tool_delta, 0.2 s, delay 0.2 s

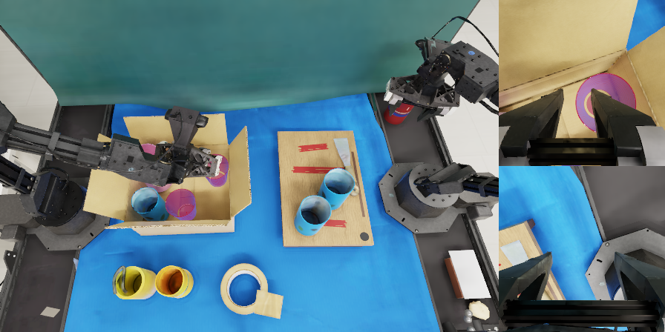R 385 634 464, 2 100 9, 95 0 -30, 59. L -136 679 381, 20 76 62, 95 -1 -30, 26. Camera 817, -1 89 45, 100 1 0

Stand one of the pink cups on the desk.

R500500500500500500501 L466502537500500501501
